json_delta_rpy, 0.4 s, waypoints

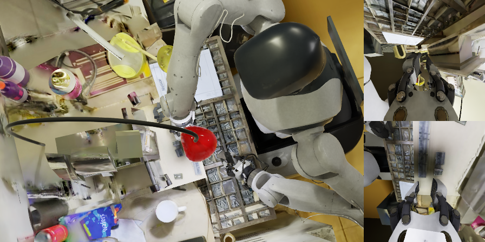R 342 15 166, 0 29 -96, 100 2 0, 31. L 222 148 63, 45 -67 -59, 88 45 16, 11. Camera 419 219 1805, -5 -15 -99, -95 32 0

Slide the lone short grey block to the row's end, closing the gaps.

{"right": {"position": {"x": -0.4, "y": -0.8, "z": 3.8}, "rotation": {"roll": 0.1, "pitch": -0.3, "yaw": 0.0}}, "left": {"position": {"x": 0.5, "y": -0.1, "z": -0.1}, "rotation": {"roll": 0.1, "pitch": 0.0, "yaw": 0.0}, "grip": 0.08}}
